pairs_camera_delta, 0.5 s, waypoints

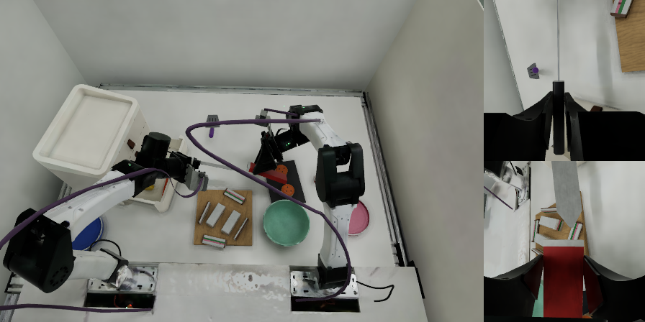R 47 15 929, -89 39 22, 8 -35 93, 50. L -153 5 916, 65 -2 76, -22 95 21, 14. Camera 963, 2 -47 -88

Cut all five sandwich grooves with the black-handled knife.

R: rotation rx=+0.1 ry=+0.0 rz=+0.0 grip=-15 | L: position x=+6 y=-35 z=-2 rotation rx=+8.6 ry=+7.8 rz=+9.9 grip=-14
